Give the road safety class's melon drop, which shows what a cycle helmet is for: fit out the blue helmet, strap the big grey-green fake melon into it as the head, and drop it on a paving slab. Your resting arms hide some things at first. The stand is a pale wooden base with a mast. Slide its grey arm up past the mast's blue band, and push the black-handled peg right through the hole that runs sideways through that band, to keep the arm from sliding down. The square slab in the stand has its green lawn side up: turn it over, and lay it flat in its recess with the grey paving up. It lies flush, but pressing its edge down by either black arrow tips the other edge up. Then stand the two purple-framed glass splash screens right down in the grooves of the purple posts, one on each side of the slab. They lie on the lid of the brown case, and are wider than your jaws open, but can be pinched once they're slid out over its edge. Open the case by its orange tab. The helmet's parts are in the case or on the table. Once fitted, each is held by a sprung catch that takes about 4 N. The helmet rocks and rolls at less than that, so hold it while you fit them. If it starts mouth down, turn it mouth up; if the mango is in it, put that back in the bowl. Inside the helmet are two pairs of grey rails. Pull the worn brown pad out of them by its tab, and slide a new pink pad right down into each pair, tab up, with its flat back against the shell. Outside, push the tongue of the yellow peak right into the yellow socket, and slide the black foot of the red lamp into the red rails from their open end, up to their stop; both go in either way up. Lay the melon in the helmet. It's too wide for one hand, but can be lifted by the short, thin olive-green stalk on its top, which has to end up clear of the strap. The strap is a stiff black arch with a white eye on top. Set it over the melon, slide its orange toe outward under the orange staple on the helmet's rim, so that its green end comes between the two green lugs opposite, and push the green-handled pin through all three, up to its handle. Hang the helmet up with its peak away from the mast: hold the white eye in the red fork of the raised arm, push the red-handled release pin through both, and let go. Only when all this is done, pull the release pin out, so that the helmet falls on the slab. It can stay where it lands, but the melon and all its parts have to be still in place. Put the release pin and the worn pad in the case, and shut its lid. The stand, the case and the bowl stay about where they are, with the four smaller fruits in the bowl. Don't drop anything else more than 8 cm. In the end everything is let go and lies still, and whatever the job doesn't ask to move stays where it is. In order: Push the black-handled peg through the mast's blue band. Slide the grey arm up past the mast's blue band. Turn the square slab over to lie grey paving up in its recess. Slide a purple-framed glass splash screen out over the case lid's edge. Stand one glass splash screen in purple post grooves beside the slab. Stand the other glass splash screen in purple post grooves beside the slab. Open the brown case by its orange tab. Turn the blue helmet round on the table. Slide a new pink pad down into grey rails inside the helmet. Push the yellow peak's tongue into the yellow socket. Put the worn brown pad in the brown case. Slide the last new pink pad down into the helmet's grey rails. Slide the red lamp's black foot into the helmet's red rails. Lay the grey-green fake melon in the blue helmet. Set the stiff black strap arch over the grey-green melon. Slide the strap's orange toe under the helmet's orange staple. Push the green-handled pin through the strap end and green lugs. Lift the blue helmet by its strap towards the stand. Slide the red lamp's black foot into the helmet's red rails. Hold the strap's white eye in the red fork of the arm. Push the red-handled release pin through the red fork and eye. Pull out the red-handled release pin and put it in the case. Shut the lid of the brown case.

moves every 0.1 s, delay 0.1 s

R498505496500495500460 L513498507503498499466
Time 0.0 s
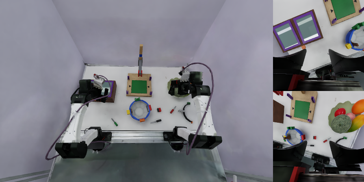C560 R570680356476577559597517518092 L435694355527573563591501459092

R496511492501490499460 L527496514506496498466
R494516489501485499460 L538494521508494498474
R494512491502486499484 L530492521509493497500
R494508493504485500488 L526489526511490497500
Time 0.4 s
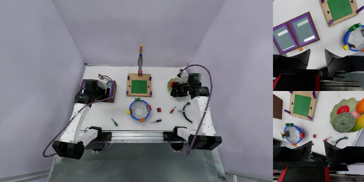C560 R569684354473579556596516524046 L443694356528572563590502457058

R493509493505484500500 L527489529512488496500
R492513491505482500500 L534488532513487496500
R493508494505485500500 L530489527511490495500
R493507495506484500500 L528488528512488495500
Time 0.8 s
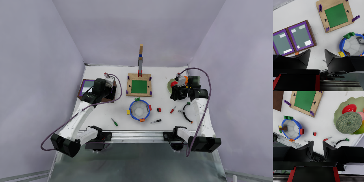C560 R568689350466579551592516536038 L454694361526567569592504461058

R493508495507483501500 L528485529513487495500
R492512492506481501500 L536484532514488495500
R493508495506484501500 L531484527512491494500
R492507496506484501500 L529479529514489493500
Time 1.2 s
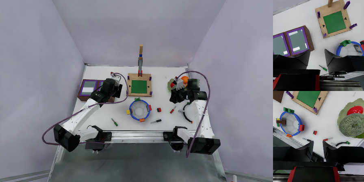C560 R567693347460578548586515548038 L463695365522564574594506467058

R492509494506483501500 L531471531516488492500
R491513491505481501500 L541468534518488492500
R493509493505485501500 L535470529516491492500
R492509493505484501500 L532470530516490492500
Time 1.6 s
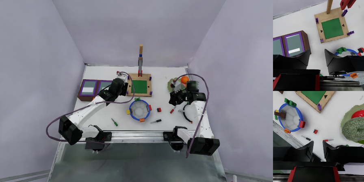C560 R565697344454578543579513560038 L473696371518558579596508472058

R491510491505483501500 L532469530516489491500
R490513489504481502500 L541467532518489491500
R492510491503485502500 L535470526515491491500
R491510490503484502500 L533471526515490491500
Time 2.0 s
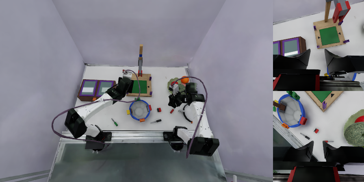C560 R564701342450577539570510570038 L483694377515551585597509478058

R491512488503483502500 L533469527516489491500
R490516485502481502500 L541466531517489490500
R491512486501485503500 L534471524514491491500
R490511487502484503500 L532473523514491492500
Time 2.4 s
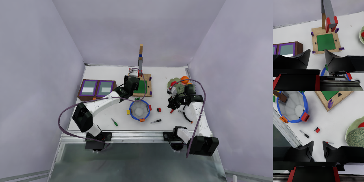C560 R563706339446577532559508580038 L496692384511542590598509484058

R489512486502483503500 L532471523515490491500
R489515484501481503500 L540469527516489491500
R490512486500485503500 L533473521513492491500
R488515483501482503500 L519476513510493492500
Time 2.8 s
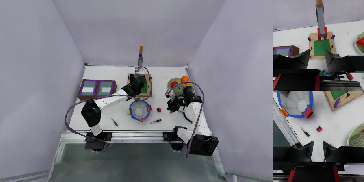C560 R562709337443577527549506587038 L504691389507535594599508490058

R486519480501478503500 L505477507508494493500
R484525475501473503500 L501475505507495493500
R483525474501471503500 L503477505507496493500
R483526475501470503500 L504478504506497493500
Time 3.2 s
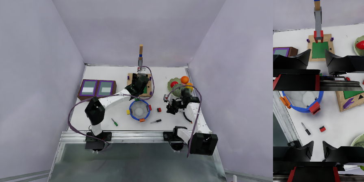C560 R561715332440578518533504594038 L506690391505532595599508493058

R484525474502470503500 L504478504506497493500
R487517480501477504500 L504481503505498494500
R488515482501479504500 L503487502503499496500
R488513484501481504500 L502495500
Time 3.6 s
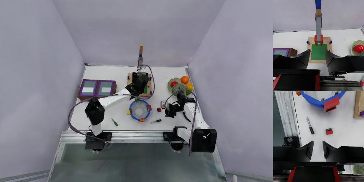C560 R559723327439579504509503600038 L507686392504527596600503495058

R487515482500481504500
R489510485500486504500
R491508488500488503500
R492507490500489503500
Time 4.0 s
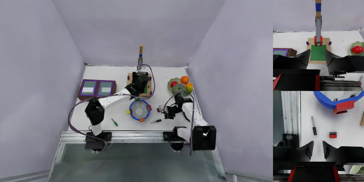C560 R557727323439579495493501600038 L508685392504526596600502496058

R492508489500489503500
R493509488499490502500
R493508488499491502500
R494508488499491502500
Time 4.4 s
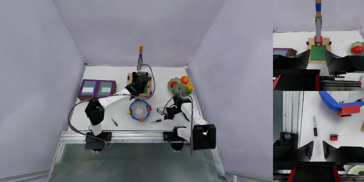C560 R556729322439579491485500599038 L508685392504526596600502496058

R495508489499492502500
R496506491498494502500
R496503492498495501500
R497501493498497501500
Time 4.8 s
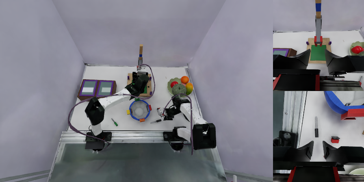C560 R555731321439578488480499598038 L508685392504526596600502496058

R497501493498497501500
R498501494497498501500
R498501493497498501500
R498501493497499501500
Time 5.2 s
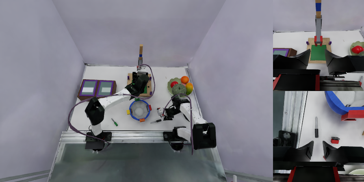C560 R555731321439578488478499598038 L507685392504527596600502496058

R499500494
R499500494
R499499496
R499499497
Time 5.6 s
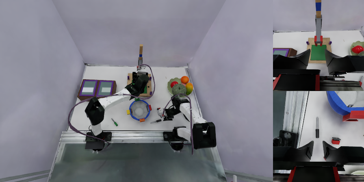C560 R555732320439578486477500597038 L507685392504527596600503496058

R499499498
hold
hold
hold
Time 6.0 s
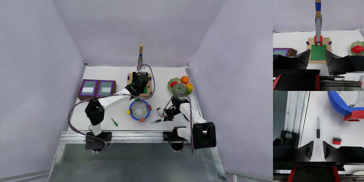C560 R555732319439578485477501597038 L508685392504527596600502495058

hold
L500501508
L501503517
L501503516
L502507520
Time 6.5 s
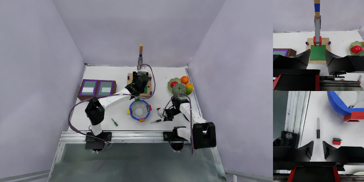C560 R554731319439578485477501597038 L509684393505527596600501494058

L499510522
L498509524
L497506520
L497505517
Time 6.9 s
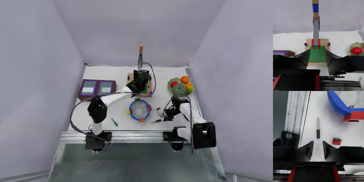C560 R554731319439578485477501597038 L510686397506528596600501494058

L498504515
L499504516
L498505518
L498505518
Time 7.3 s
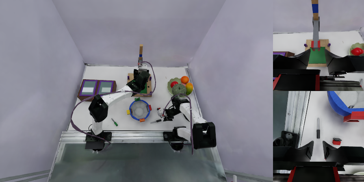C560 R554731319439578485477501597038 L510686400506528596600501494058

L497505517
L497504514
L497503511
L497502510
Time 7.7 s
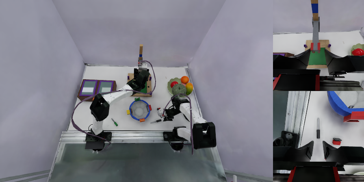C560 R554731319439578485477501597038 L510687402506528596600501494058

L497502509
L497502509
L497502508
L498501505
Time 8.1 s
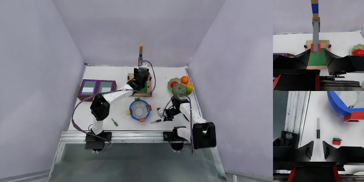C560 R554731319439578485477501597038 L510688403505528596600502494058

L499499502
L500498500
hold
hold
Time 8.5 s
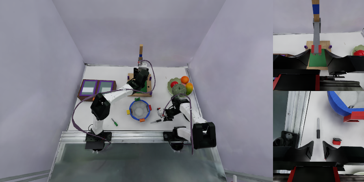C560 R554731319439578485477501597038 L510688404505527596600502495058

hold
hold
R496509499
R493516498
R491521498
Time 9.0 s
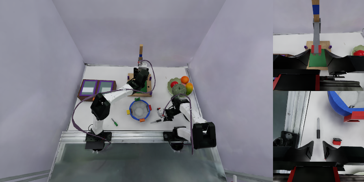C560 R554733318439578485477501597038 L510688404505527596600502495058

R492514502
R493512506
R493510506502502501500
R493512504
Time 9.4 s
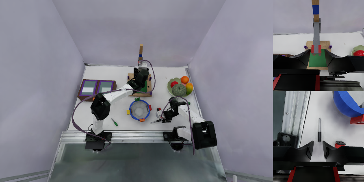C560 R552737317439578484476501597038 L510688404505527596600502494058

R493511503
R493509504
R493508504
R493508503
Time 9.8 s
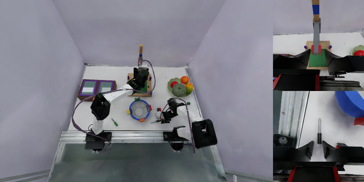C560 R551741317439578485475500597038 L510688404505527596600502494058

R494507503
R495505503
R496502504
R496501503
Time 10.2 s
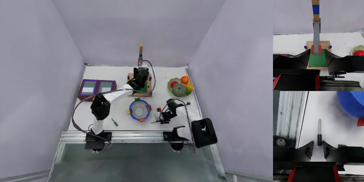C560 R550743317439578485476500597038 L510688404505527596600502494058

R497500502
R497500501
R498500501
hold
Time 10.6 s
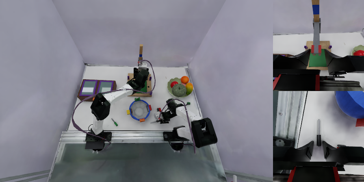C560 R550743317439578485477500597038 L510688404505527596600502494058

hold
hold
hold
R500500500500499500461
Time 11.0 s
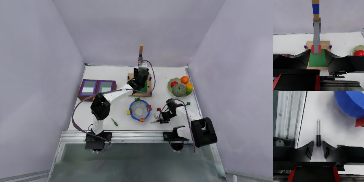C560 R550743317438577485477500597038 L510688404505527596600502494058

R500500500500499500461
R500500500500499500474
R500499501501499500485
R500499501501499500485
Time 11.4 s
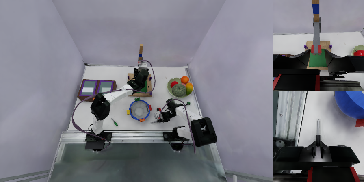C560 R549743317438577485477501597015 L510688404505527596600502494058

R500500501501500500485
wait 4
L500499500500500499492
L500499500500500499492
L500499500500500499484
L500499500500500499484
L500499500501500499484
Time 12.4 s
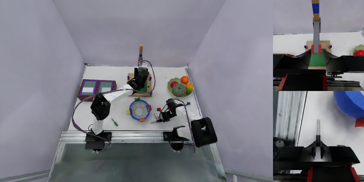C560 R549743317438577485477500597015 L510688404505527596600502494044

L500499500501500499484
L502498500501500499484
L502498501501500499484
L501499501501500499492
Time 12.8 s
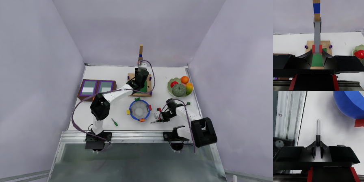C560 R549743318438577486477500597015 L509688404504528596600503495034

L501498502501500499492
L501499502501500499492
L501499501
L502498501
L502498501
L501499501
L501498501
L501499501
L501499501
L501499501
R500485502501500500490 L500492500499500500490
R500470503502500500490 L499486499498500501490
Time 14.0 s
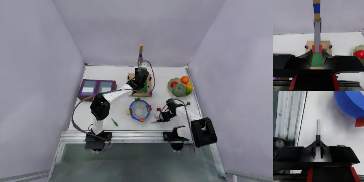C560 R549743317438577485477500597015 L509688404504527596600502495034

R500456506504500500490 L498479498498500502490
R499444515510500501490 L498467498498500502490
R499440519513501501490 L498459498498500503490
R500439522517502501490 L497453499
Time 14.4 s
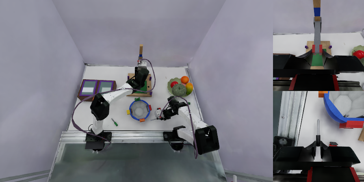C560 R548728322436577495477488597016 L509683404504528596600502495034

R501439527520502501490 L497451499
R501440530522503501490 L497454499499500503490
R501440533522503502490 L497456499499500503490
R500439534523504502490 L499453500500500501490
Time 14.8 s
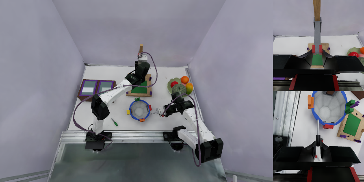C560 R547713329434574510478468592016 L509670404504528596600502495034

R501437537525504502490 L500450502501500500490
R501442536524504502490 L500464501
R501445536523505502490 L500479502
R502450535522505502490 L501493502
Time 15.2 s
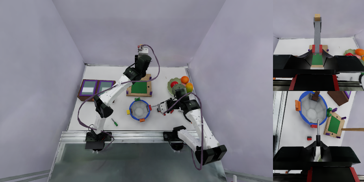C560 R546697337432569525480449584016 L509657404505528596600502495034

R502451538522505502490 L501496502
R502450541524505503490 L502496502
R502453540523505503490 L502496502
R502455546524505503490 L501496502
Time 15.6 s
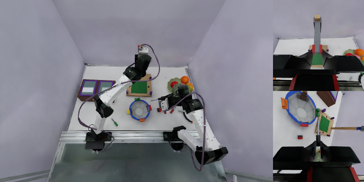C560 R545685345430560539483433572016 L509656404505528596600501495034

R501456550525505503490 L501498502
R502459550524505503490 L502500502
R502463555525505503490 L502500501
R503465559526505503490 L502500501
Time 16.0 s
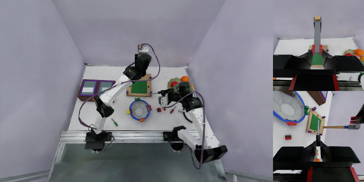C560 R545680354430553547485424564016 L509655404505528596600501495034

R502468560526505503490 L501501502
R503473561526504502490 L501501502
R503479561525504502490 L501501502
R504480563526504502490 L502501501
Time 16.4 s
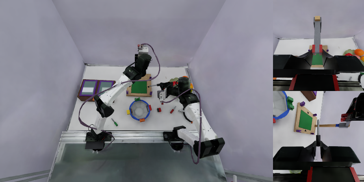C560 R544676368430543556489415551016 L509655404505528596600501495034

R504480549522504502490 L501501501
R504477548523503502490 L501501501
R504474549524503502490 L501501502
R504476556525504503490 L501501502
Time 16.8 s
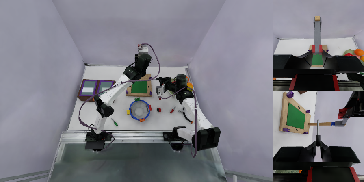C560 R543676383430533563491408538016 L509655404505528596600501495034

R504481545521503502490 L501501502
R505478544522503502490 L501501502
R506474546524504503490 L502501501
R505473553526504503490 L502501501
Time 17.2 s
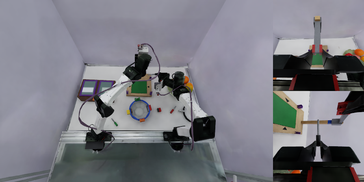C560 R543677393430525567492404528016 L509655404505528596600501495034

R505476543521503502490 L502501501
R506469544523504503490 L501501502
R507458546527504503490 L501501502
R506454554530504504490 L501501502
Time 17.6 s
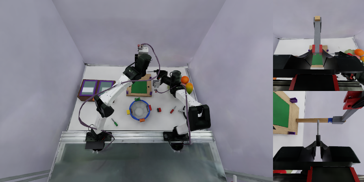C560 R542681405430518569494402519016 L509655404505528596600501495034

R508462543525504503490 L501501501
R508465542524504503490 L501501502
R508461542526504503490 L501501502
R508459549528504504490 L501501502
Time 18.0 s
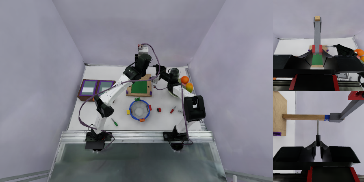C560 R541680417430507571496400506016 L509655404505528596600501495034

R509465540523504503490 L502500501
R509469533521505503490 L502501501
R509466527520504503490 L502500501
R508463526520504503490 L501501502
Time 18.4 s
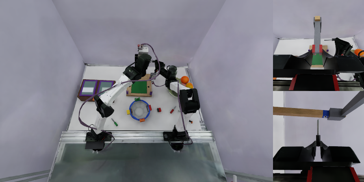C560 R541679429430497572497400493016 L509655404505528596600501495034

R508468524518504503490 L501501502
R508473518514504503490 L501500502
R506474513513504502490 L501501501
R503474509511504502490 L501501502
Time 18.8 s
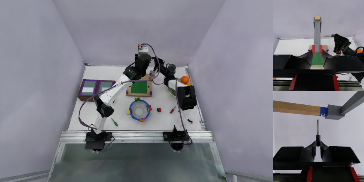C560 R540676435430490571498401484016 L509655404505528596600501495034

R502475507510504502490 L501500502
R501476507510505502490 L501501502
R499478507509505502490 L502501501
R497479507509505502490 L502501501
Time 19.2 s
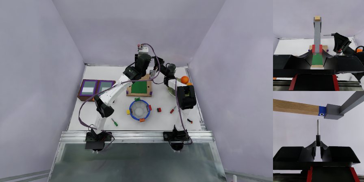C560 R539675436430488571499402482016 L509655404505528596600501495034

R499480506508505502490 L502501501
R503479506508505502490 L501501502
R507479506508505502490 L501501502
R508479507508505502490 L501501502
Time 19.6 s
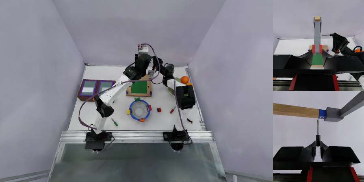C560 R537675436430488571499402482016 L509655404505528596600501495034

R507479506508505502490 L501501501
R508479506508505502490 L502501501
R507482505507505502490 L501501502
R505487503505503501490 L501501502
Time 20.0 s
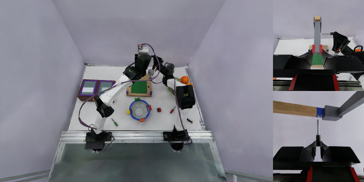C560 R538671437432484572499403477016 L509655404505528596600501495034

R504494502503502500490 L501501502
R502499501 L502500501
R501502501 L502501501
R500502500 L501501502
